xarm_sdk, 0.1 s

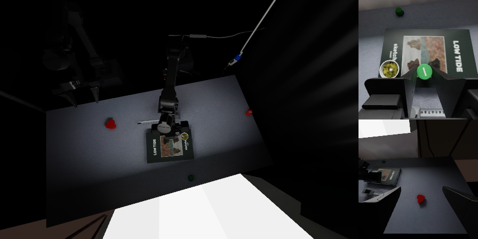R 350 -253 273, 77 1 -64, -1 -100 -2, 86. L 539 69 63, 51 -6 -86, -12 -99 0, 23. Camera 695 75 914, -27 6 -96, 23 97 0
right.set_servo_cartesian([350.4, -252.7, 272.5, -178.2, -50.4, -1.9])
right.set_gripper_position(850)
left.set_servo_cartesian([538.6, 69.5, 62.6, -179.7, -30.6, -7.3])
left.set_gripper_position(228)

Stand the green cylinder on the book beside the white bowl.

right.set_servo_cartesian([350.5, -252.7, 272.7, -178.1, -50.4, -2.0])
left.set_servo_cartesian([538.7, 69.5, 53.9, -179.8, -30.4, -7.9])
left.set_gripper_position(125)
